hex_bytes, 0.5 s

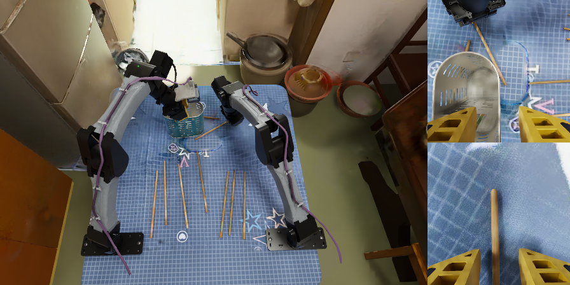R 94 906 605, 18 95 24, 54 11 -84, 28. L -94 737 521, 52 85 5, 12 -1 -99, 32. Camera 920, 1 88 47, 100 -1 0

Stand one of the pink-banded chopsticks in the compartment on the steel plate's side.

7F081480C808801803FFF800800800800800800A53
